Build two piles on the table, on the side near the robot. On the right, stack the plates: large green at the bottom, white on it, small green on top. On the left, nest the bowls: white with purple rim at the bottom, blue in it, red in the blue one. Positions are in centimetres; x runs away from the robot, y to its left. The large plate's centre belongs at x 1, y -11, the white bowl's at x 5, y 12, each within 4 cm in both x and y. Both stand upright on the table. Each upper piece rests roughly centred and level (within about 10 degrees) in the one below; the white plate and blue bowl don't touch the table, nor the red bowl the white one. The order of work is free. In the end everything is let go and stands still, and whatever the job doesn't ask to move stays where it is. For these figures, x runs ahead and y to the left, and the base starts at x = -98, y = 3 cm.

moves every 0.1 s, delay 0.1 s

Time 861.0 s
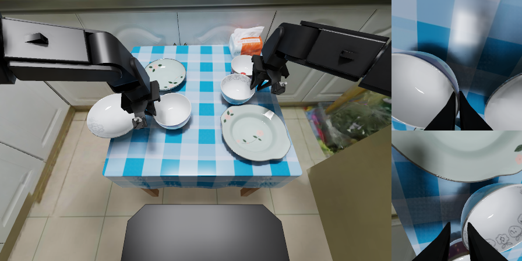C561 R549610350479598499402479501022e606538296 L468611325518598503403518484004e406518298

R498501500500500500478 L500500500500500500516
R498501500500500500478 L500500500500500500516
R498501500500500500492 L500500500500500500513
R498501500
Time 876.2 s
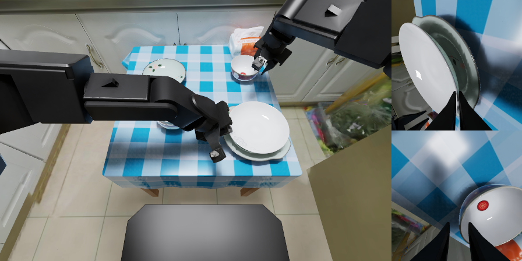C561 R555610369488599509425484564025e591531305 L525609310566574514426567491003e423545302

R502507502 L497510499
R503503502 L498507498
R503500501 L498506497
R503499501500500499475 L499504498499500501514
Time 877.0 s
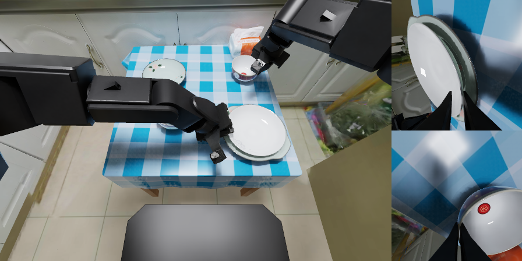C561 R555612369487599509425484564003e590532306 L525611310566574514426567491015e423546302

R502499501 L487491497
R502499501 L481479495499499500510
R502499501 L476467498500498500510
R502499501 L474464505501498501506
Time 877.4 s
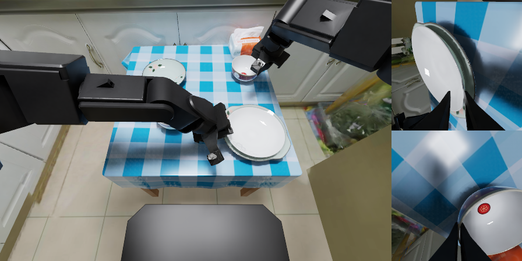C561 R555612369487599509425484564003e590532306 L522604308566574513427567490023e419543301

R502499501 L474467508501498501500
R502499501 L478477507
R501493501501499499498 L472487512499498502500
R501487501 L467494517498498502500
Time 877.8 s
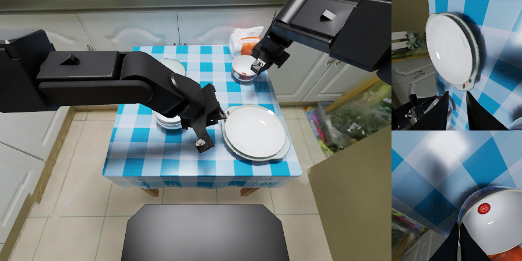C561 R555612369487599509425484564003e590532306 L516594310566574513427568490023e411535299

R501484501500498500498 L464496523500496503500
R494475499501495500498 L461500527501495503500
R490466498503493499498 L461503528500495503500e477491485
R488464499504492501498 L460505528500494504500
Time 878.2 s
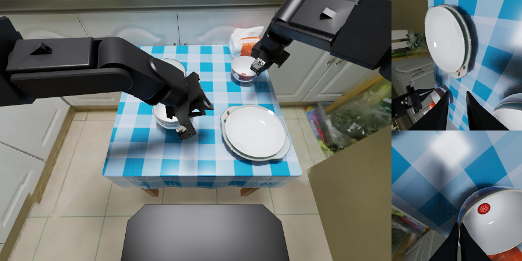C561 R553608367488599507422487562003e591530306 L505592317566574513427567489023e404530295

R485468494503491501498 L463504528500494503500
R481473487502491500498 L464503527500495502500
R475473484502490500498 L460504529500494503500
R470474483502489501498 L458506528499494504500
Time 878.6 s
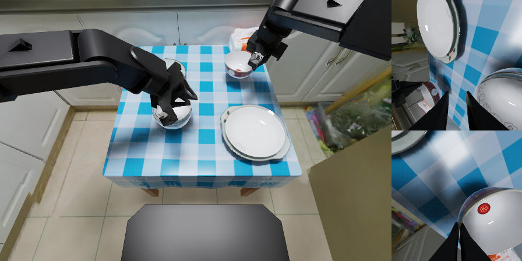C561 R545600361487599505416486553003e592526306 L496591325566574515427567486023e399528292

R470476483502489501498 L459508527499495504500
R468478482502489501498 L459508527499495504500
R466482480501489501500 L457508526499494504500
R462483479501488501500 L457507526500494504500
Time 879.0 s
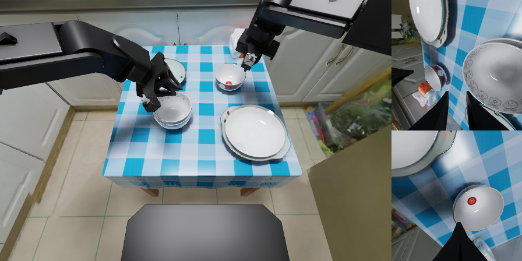C561 R536596354487599504411487543000e591524306 L486592334565575516427567485023e395525289

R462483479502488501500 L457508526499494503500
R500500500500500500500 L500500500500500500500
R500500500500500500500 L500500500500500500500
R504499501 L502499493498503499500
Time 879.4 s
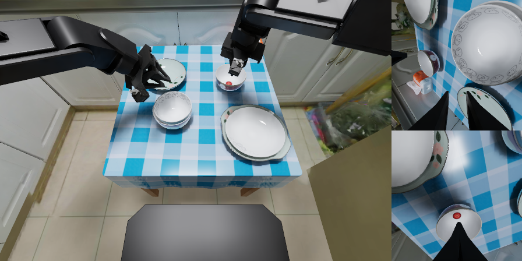C561 R529595351487599503408487537000e588523308 L481591338565574517428567485023e394524287

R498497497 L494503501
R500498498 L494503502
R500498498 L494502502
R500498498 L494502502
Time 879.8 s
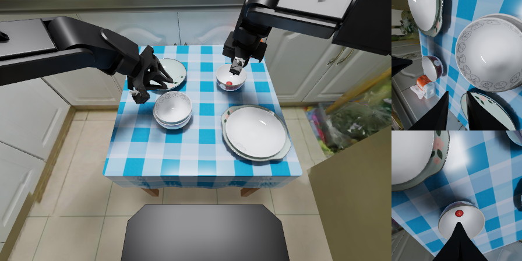C561 R529595351487599503408487537000e588523308 L482591337566574516428568485023e394524288

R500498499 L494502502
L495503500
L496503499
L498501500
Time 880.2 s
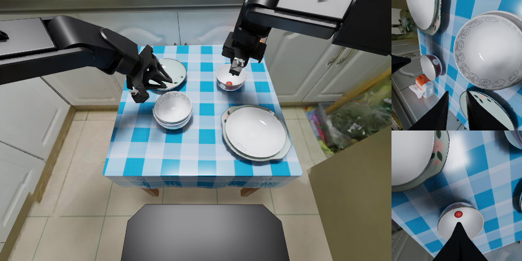C561 R528594350487599503408487536000e588523308 L481591338565574516427567485023e394524288

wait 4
R506498503500500500525 L493501505
R512497507500500501525 L485503510499499500500
R522496513501500500519 L474506518500496502500
R529493518 L465507523501495503500
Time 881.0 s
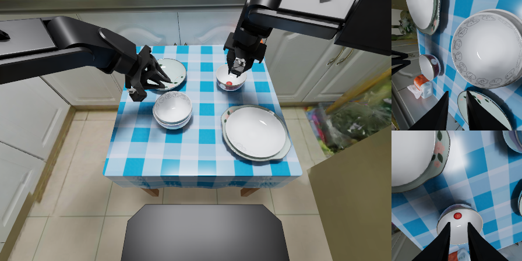C561 R530594350484599502407485534025e589522307 L478593340565574515428567483023e394524287

R523493516503502498500 L473505516500496502500
R521495515503502499500 L472505517500496502500
R520496514 L471506518500498502500
R525496516 L466507522501496503500
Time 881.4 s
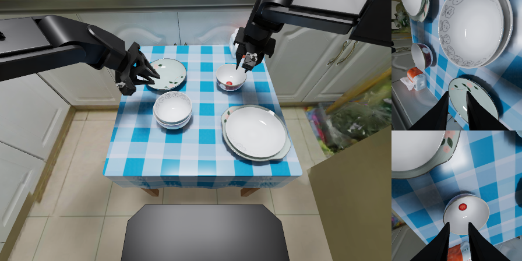C561 R536594354484599503407484532025e592520306 L469595347564575516427566480023e393524287

R525495517502503499500 L464508522500495503500
R521497515 L464508522500496503500
R519498513502501499500 L465508522500496503500
R516500511 L466509522500495503500
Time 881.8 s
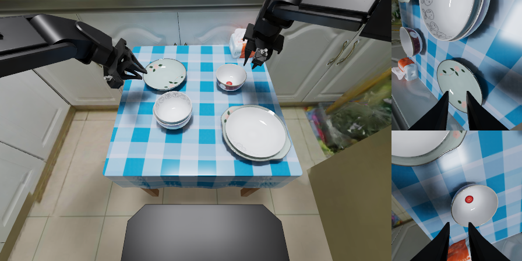C561 R542594358483599504407483532025e594518305 L457597355561577518427564476023e393524286

R512501509 L470511520500496503500
R509503508 L472511518500497503500
R508502506 L485509510
R506505504 L494512508499499501500
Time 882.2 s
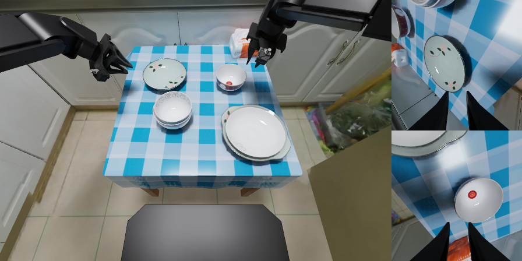C561 R544594360484598505407483533025e595518305 L445599362558578523427563473023e393524287

R504507503 L497515507
R504507502 L496518507498500502500
R503509501 L495518504498499502500
R502510500 L500515501e505512503
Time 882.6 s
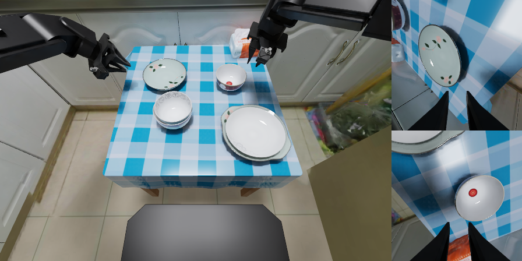C561 R544594361483598506407482533025e595518305 L443601366558578523427562472023e396526289

R503511500 L504515498
R503511500 L510513498
R502511500 L511510500
R502511500 L511509501
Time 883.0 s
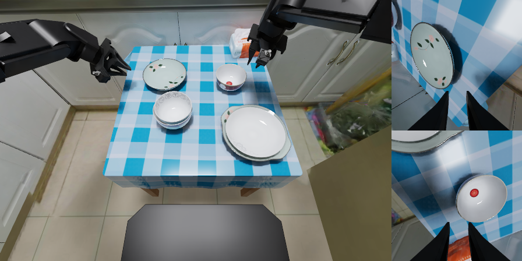C561 R545596361484598506407483533025e595519305 L443605366557579522426561471023e397528290

R501509500 L508509500
R500507500 L507507499
R500506500 L506505498
R500506500 L506504498
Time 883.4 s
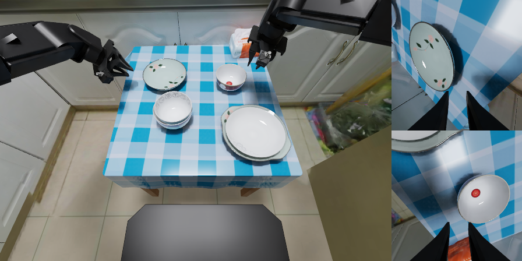C561 R545596361484598506407483534025e595520305 L444606366557579522426561471023e398529291

R500506500 L506504498
R499506499 L506504498
R499503499 L505504498
L503502499
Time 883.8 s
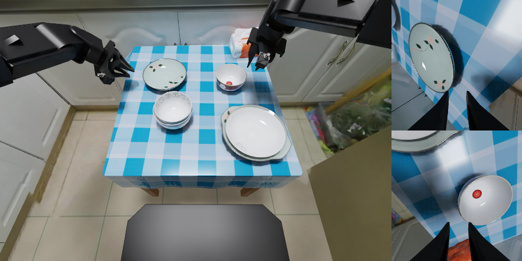C561 R545598361484599505407483534025e594520305 L445607366557579522426561471023e398529291

hold
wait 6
R497509500
R495518500
R493526498
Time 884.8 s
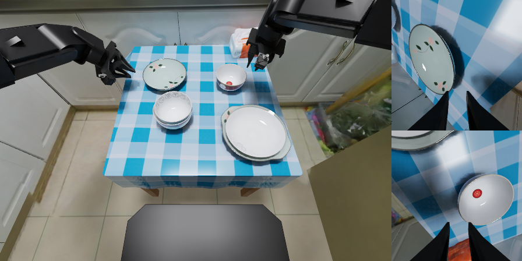C561 R544601361485599506407484534025e593522305 L445607366557579522426561471023e398530291

R493526498
R496520500
R497515501
R498509501
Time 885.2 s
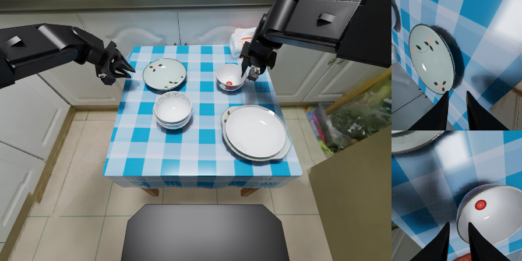C561 R543610361485599505407484533025e590527306 L445607366557579522426561471023e398530291

R498506501
R498503501
hold
R499500499500500501475
